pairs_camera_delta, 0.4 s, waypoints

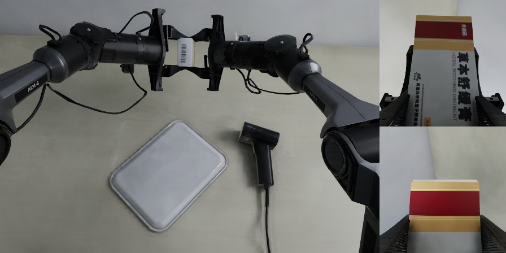R 1 -173 696, -79 -16 60, -4 98 20, 60. L -13 -164 649, 78 -10 62, 5 -98 -22, 54. Camera 704, 0 -50 -87

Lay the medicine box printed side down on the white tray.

R: position x=-2 y=-2 z=-2 rotation rx=+0.5 ry=+0.1 rz=-0.1 grip=-5 | L: position x=+0 y=-2 z=-1 rotation rx=+0.2 ry=+0.0 rz=-0.2 grip=+34
